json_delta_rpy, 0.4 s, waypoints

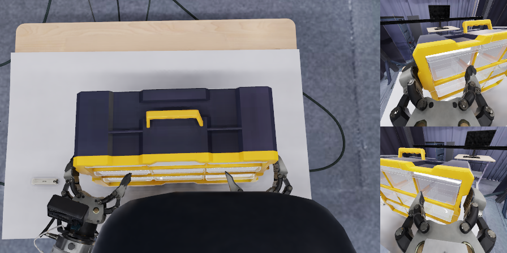R 249 -120 270, 94 33 3, 33 -94 3, 99. L 250 178 268, 95 -32 3, -32 -95 -2, 101. Camera 188 4 1128, 16 0 -99, -2 -100 0

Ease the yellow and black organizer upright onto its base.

{"right": {"position": {"x": -17.5, "y": 7.8, "z": -6.1}, "rotation": {"roll": 0.7, "pitch": -1.4, "yaw": 1.4}, "grip": 0.78}, "left": {"position": {"x": -17.9, "y": -10.9, "z": -4.1}, "rotation": {"roll": -0.5, "pitch": -1.8, "yaw": -1.9}, "grip": 0.78}}
